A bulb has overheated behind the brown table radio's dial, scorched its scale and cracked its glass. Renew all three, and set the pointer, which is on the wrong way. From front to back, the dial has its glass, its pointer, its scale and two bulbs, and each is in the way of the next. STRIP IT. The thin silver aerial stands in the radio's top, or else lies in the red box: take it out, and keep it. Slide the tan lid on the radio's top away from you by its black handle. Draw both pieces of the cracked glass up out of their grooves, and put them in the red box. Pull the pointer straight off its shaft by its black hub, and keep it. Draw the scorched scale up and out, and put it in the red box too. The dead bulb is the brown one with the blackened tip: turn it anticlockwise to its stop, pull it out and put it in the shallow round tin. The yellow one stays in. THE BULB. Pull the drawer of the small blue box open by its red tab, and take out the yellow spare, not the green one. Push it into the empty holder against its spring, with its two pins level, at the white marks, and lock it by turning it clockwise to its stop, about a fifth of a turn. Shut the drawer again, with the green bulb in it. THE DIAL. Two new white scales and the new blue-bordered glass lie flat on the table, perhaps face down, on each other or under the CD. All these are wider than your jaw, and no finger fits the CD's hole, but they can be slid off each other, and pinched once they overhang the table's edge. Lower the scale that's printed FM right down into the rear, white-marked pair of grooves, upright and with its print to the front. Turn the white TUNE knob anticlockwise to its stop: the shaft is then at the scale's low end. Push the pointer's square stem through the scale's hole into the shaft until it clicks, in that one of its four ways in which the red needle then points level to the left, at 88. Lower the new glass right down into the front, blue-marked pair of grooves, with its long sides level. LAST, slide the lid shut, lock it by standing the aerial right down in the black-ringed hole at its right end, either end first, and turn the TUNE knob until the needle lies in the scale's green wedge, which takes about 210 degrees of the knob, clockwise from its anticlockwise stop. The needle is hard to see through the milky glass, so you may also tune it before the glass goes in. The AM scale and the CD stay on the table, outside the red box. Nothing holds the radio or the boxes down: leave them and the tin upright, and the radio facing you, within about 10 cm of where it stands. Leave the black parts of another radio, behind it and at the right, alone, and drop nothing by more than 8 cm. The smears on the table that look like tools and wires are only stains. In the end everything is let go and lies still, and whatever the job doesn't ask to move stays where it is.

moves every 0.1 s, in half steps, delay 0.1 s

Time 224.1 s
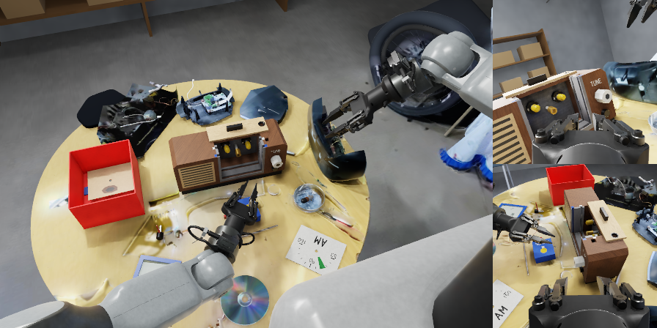C552 R552669405430572500496497600047e663616334 L507698386531512594591526467024e426637268

hold
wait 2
L505500498499504502500e497496501
L515500496498510505500e495488507
L523500493498520510500e490476513
L532500486498530514500e485464520
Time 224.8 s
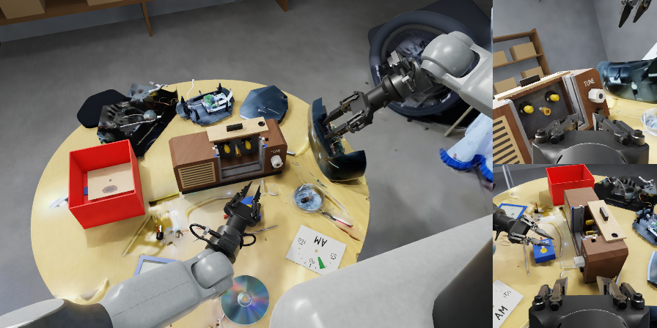C552 R552669405430572500496497600047e663616334 L511698384539515591587528459024e425634269

L532506477497536523500e481452522
L528514466494540528500e479442523
L517522455491544531500e477434523
L503532443485546535500e476426520
L477538433483546538500e478420516
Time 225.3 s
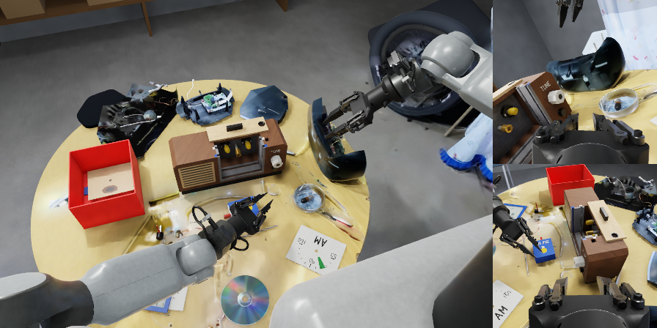C552 R552669405430572500496497600047e663616334 L518704373564535568555541427024e420620274

L453542423480544539500e478416510
L426546415477540542500e481414505
L404542410474538543500e483414499
L385534410472534544500e485416494
L373524411471526542500e489422486
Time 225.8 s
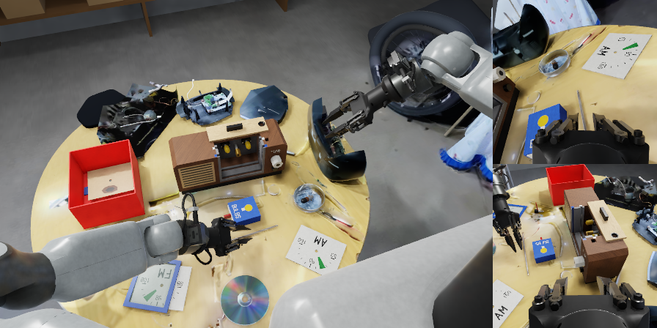C552 R552669405430572500496497600047e663616334 L499716350563571530507533406024e416600275

L369510414472522540500e490426483
L369502414473518536500e494434480
L381490423476512531500e494442478
L394486429477508527500e497452477
L415484445481506522500e497462481
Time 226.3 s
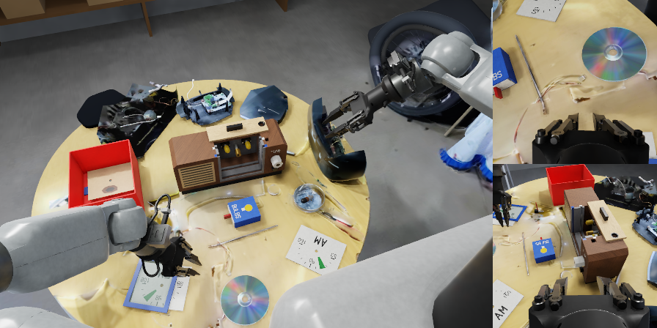C552 R552669405430572500496497600047e663616334 L468717328540592501486508401024e414585272

L437486459486504516500e499474487
L464490478492500508500e500484491
L486494492e500494496
L496498498
hold
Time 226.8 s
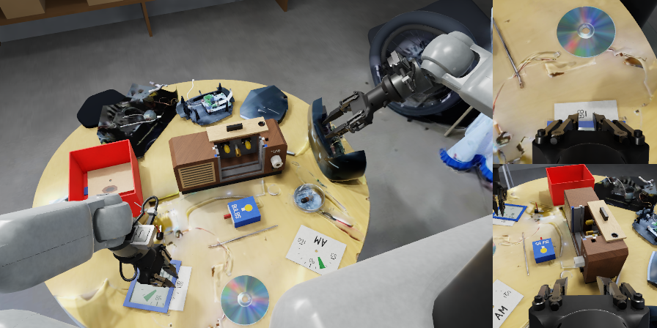C552 R552669405430572500496497600047e663616334 L460715322533594495484500401024e414580269

hold
hold
L501504498500500500512
L501508498500500500512
L500510500500500500521
L500512500500500500515
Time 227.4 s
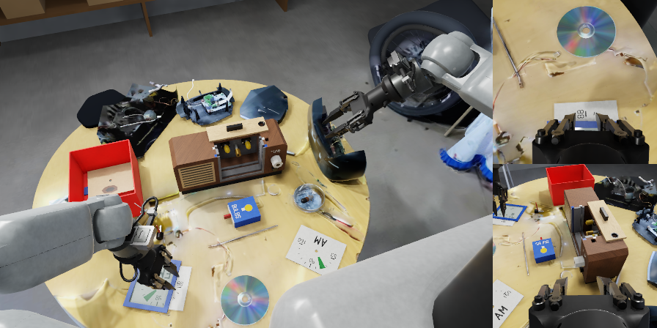C552 R552669405430572500496497600047e663616334 L460716322533594495484500401039e414580270

L502516501500500500511
L502520501500500500505
L500520500
L500516500
L501512503
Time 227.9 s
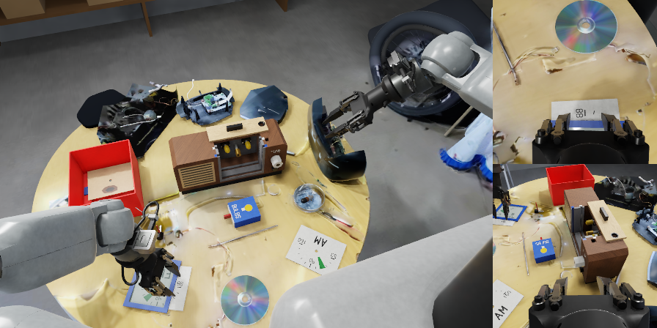C552 R552669405430572500496497600047e663616334 L459720322533594495485500401050e414582272

L503508503
L501506503
L501506503
L489504504
L481504505
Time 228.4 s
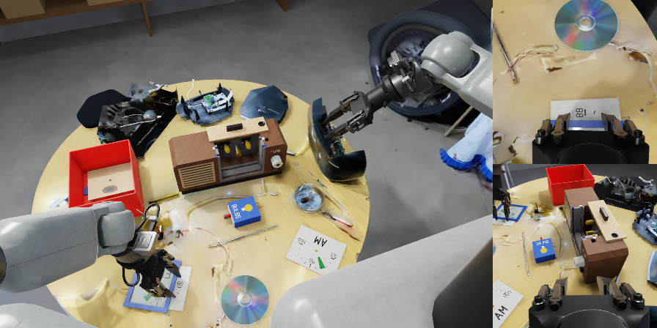C552 R552669405430572500496497600047e663616334 L459721322534594494484500401051e414583272

L469504506
L465504504
L466504503
L466504503
L463504504
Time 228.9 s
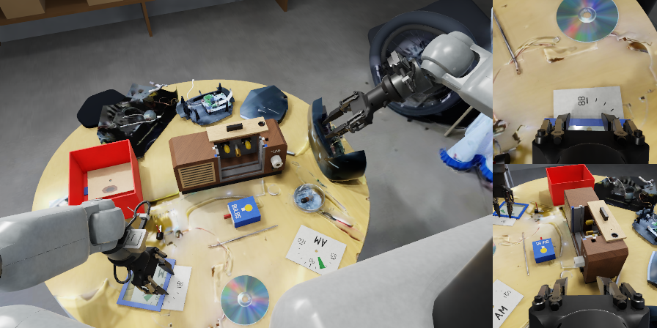C552 R552669405430572500496497600047e663616334 L454721324535594495484500401051e414583272

L462504503
L464504502
L465504500
L464504502
L464504502
